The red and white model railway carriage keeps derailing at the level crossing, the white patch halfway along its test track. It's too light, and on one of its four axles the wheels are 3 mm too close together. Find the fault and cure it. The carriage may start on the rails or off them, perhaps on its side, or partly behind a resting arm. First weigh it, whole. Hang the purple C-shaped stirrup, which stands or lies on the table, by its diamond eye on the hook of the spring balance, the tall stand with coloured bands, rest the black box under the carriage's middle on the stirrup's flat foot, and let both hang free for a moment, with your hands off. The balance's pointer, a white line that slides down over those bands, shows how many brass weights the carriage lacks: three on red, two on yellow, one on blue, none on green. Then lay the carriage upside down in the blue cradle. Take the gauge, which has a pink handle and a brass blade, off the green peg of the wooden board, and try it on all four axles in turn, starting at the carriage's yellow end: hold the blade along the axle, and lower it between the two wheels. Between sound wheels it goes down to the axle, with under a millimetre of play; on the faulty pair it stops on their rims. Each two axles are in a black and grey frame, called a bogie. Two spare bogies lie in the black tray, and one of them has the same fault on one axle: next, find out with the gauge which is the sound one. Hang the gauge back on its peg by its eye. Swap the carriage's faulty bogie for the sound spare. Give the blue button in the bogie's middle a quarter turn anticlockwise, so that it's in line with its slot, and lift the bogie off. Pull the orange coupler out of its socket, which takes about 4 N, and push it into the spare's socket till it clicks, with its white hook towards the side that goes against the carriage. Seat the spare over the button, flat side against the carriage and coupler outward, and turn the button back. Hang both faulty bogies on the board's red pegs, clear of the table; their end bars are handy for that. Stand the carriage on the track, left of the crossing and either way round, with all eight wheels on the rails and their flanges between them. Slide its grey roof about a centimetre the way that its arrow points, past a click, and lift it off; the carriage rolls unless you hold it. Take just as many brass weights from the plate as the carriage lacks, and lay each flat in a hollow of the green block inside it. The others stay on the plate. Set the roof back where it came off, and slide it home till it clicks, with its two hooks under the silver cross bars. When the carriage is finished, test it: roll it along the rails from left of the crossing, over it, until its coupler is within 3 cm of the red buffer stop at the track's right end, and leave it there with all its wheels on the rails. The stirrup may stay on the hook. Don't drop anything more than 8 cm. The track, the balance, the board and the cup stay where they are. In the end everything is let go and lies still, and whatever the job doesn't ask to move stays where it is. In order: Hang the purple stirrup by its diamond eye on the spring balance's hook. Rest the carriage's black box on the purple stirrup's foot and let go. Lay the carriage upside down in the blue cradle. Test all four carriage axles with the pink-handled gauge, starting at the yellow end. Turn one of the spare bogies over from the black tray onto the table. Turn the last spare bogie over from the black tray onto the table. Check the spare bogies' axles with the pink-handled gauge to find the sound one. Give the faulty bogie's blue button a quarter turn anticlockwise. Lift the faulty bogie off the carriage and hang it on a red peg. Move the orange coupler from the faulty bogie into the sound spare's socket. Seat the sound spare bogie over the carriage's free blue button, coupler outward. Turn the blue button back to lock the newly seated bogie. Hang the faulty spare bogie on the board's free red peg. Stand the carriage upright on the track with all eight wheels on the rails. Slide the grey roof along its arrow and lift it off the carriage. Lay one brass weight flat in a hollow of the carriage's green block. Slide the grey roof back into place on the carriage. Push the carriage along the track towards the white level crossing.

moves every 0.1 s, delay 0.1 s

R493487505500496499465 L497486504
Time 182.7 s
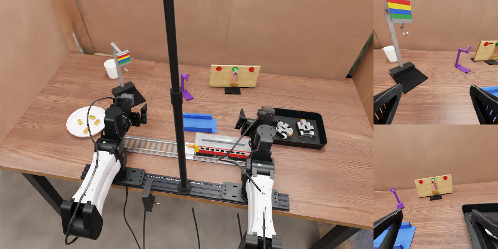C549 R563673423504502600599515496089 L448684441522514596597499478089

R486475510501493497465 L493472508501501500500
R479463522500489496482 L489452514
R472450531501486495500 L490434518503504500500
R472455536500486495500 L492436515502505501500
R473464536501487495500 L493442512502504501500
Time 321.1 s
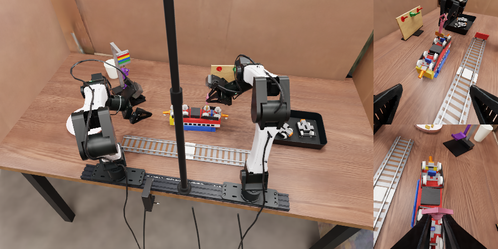C549 R519686448426565516504480598013 L463678430583547532534503406089

hold
hold
hold
hold
R500503499501501501490
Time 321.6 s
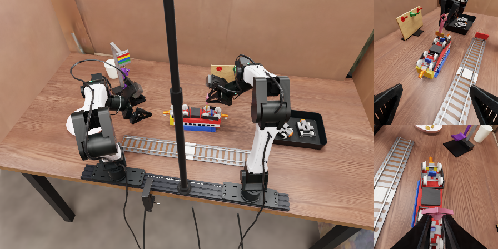C549 R519686448426565516504480598013 L463678430583547532534503406089

R500506499
R500506498
R500507498
R500507499499502501490
R500505499
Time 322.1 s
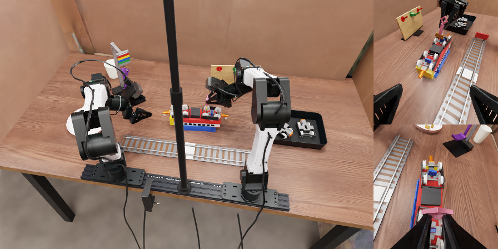C549 R519689448425564518504477597013 L463678430583547532534503406089

R500502499498502501490
hold
hold
hold
hold
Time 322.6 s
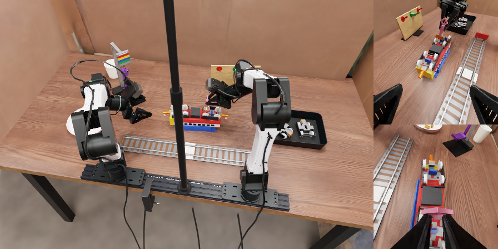C549 R519689447425564518505478597013 L463678430583547532534503406089

R500501499497502500490
R500501498496502501490
R500501497495503501490
R500501497494504502490
R500501498492506502490
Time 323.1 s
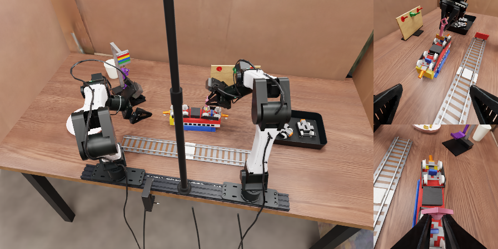C549 R519689447425564518508482598013 L463678430583547532534503406089

R500501499491508503490
R500501501491508503490
R501501501490508503490
R501503502492508503490
R501505502493507503490
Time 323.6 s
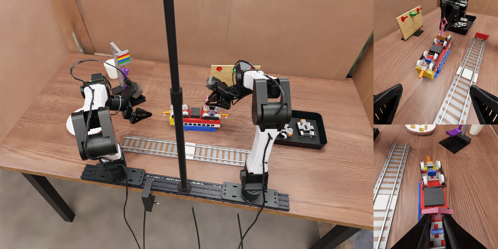C549 R519689447425563519518492598013 L463678430583547532534503406089

R501506501494506502490
R501505501495505502490
R501504501497503501490
R501503500
hold
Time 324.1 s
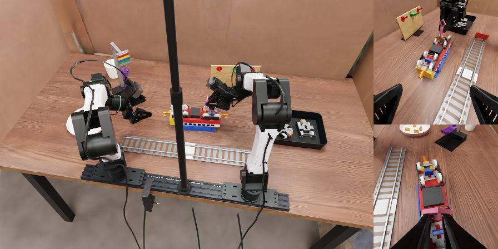C549 R519691448425562520523497597013 L463678430583547532534503406089

hold
hold
hold
R500502502499494499490
R499504504498489499490
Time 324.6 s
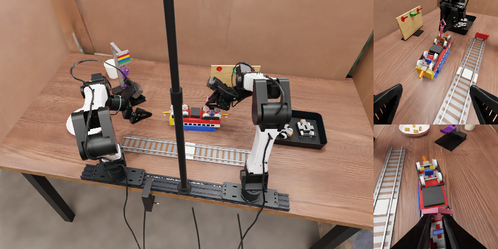C549 R519691447425563519523499597013 L463678430583547532534503406089

R499503507500485499490
R499502508503483499490
R500501508505487498490
R500502507506491499490
R500502507506494499490
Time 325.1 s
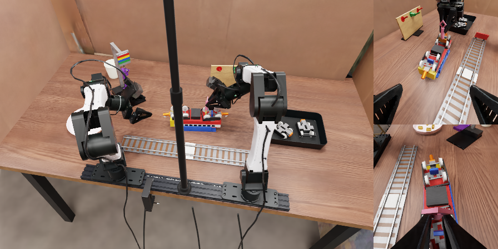C549 R519691446423564505510505599013 L463678430583547532534503406089

R501502507505496498490
R501502507503497498490
R501502507502498499490
R501503505
R501502503
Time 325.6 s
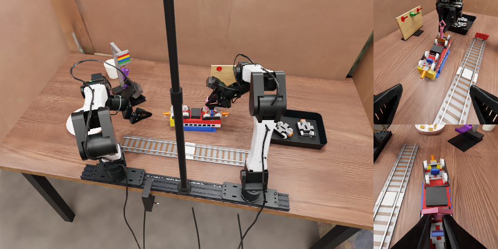C549 R519692447423563505507501600013 L463678430583547532534503406089

R500501502
R500500502
hold
hold
hold
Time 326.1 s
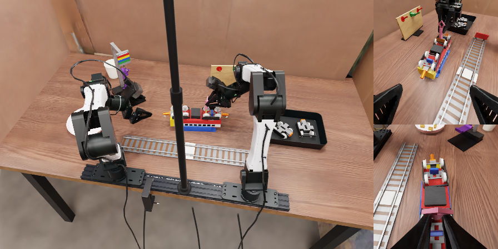C549 R519692448423564505506500600013 L463678430583547532534503406089

hold
R501502500
R502503500499499499490
R501503499
R501502500
R501496500
R501491500
R501488500501499500490
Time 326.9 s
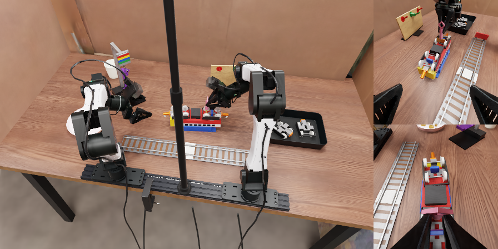C549 R519692448424565503505501600013 L463678430583547532534503406089

R501486501502498501490
R501476500504498501490
R500467500506498501490
R509471500510496500490
R519476499515494500490
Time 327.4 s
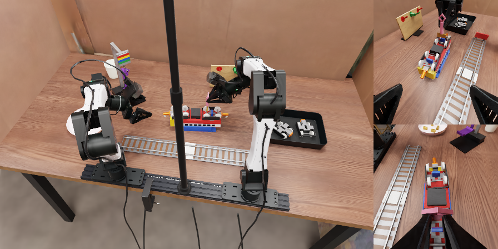C549 R520685448424565501503502600013 L463678430583547532534503406089

R524485497517494499490
R521491496516493499490
R515494494514493500490
R512497493511494500490
R509498493509495500490
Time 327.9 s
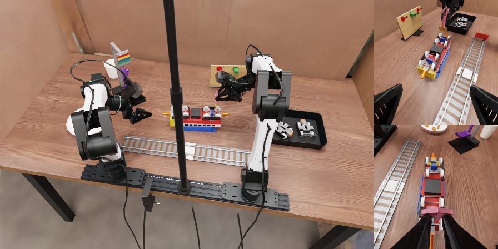C549 R529684448424565506498489599013 L463678430583547532534503406089

R505498492506496500490
R502501492504497501490
R501503492503497501490
R502506492502498501490
R503507493502498501490
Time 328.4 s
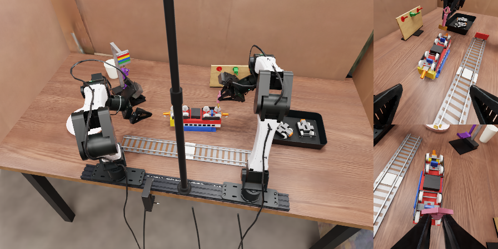C549 R531684448425565508494481598013 L463678430583547532534503406089

R502508492
R500506493
R499505493
R499504494
R499504494
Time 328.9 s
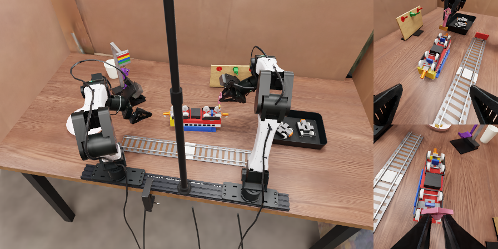C549 R532685448425565508493480598013 L463678430583547532534503406089

R499504494
R499502495
R498500497
R498498499
R499497499
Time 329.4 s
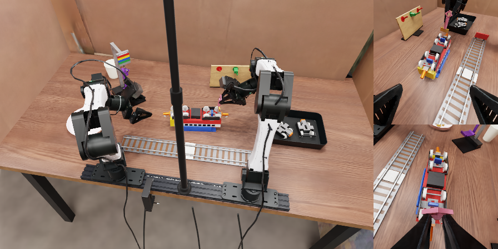C549 R532687446424565507493482598013 L463678430583547532534503406089

R499496499
R499496500
R499496500
R500497500
R500498500
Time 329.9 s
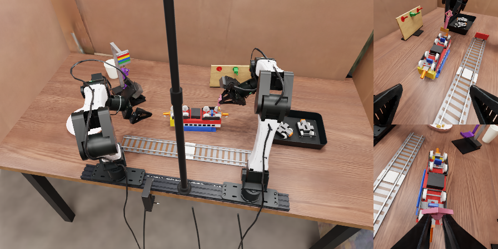C549 R532687446424564507493481598013 L463678430583547532534503406089

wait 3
R500503500
R499506500501499500490
R499507499
R499507498
R499508498
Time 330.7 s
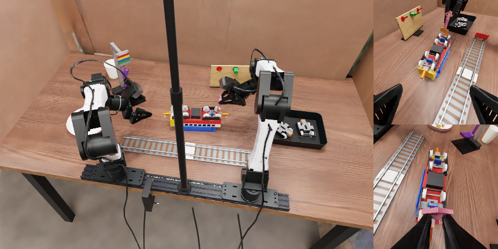C549 R532688446424564507493480598013 L463678430583547532534503406089

R499506498
R500504498
R500502499
hold
hold
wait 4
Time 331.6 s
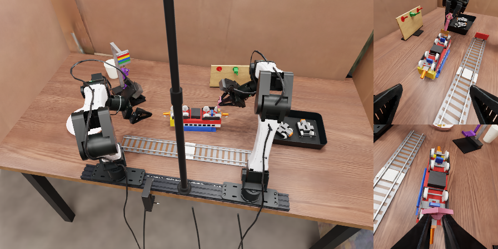C549 R532689446424564507492480598013 L463678430583547532534503406089

R500501499499500501490
R500502498498501502490
R500502498496503503490
R501502498494504504490
R501500500493506504490
R501501501490508503490
R500502501489509503490
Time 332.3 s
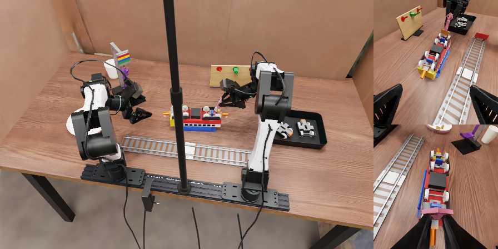C549 R532689445422562507496483599013 L463678430583547532534503406089

R501503502488509502490
R501504501489508502490
R501505502490507502490
R501507503491505501490
R501509503492504501490
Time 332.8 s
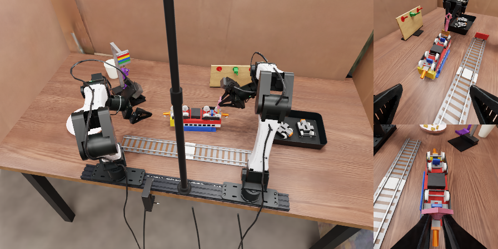C549 R532689446421561508503492600013 L463678430583547532534503406089

R501509503494503501490
R501509503495503501490
R501508502495502501490
R501508500494502501490
R501508500494502501490
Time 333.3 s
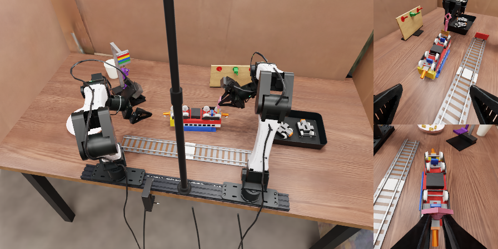C549 R532689446421561509505492600013 L463678430583547532534503406089

R501508501495502501490
R501507501496502501490
R500504500497501500490
hold
hold
